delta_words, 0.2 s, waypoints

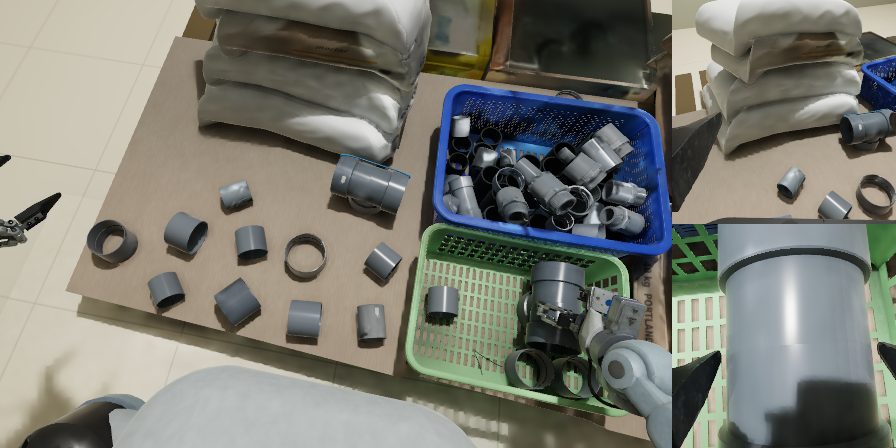R 494 919 165, 12 87 48, 97 1 -24, 99. L -410 502 269, 54 27 80, 83 -1 -56, 101. Camera 1026, 0 93 37, 100 0 0

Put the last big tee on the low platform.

R up 12 tipnear 1 close 12
